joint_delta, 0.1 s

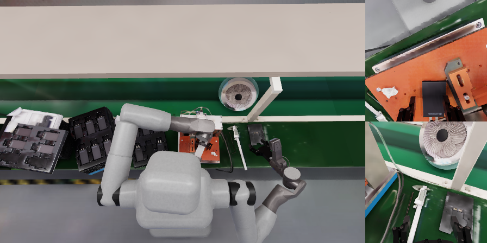R joints -41 16 61 -118 10 24 71, 263 -438 153, 76 32 -57, 38 -93 -1, 70. L joints -102 -11 109 -87 -5 -20 -67, 254 -141 137, -1 -1 -100, 41 91 -2, 46. Camera -7 -34 1206, 36 1 -93, 0 -100 -1

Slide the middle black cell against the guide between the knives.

L496500504510500489498501
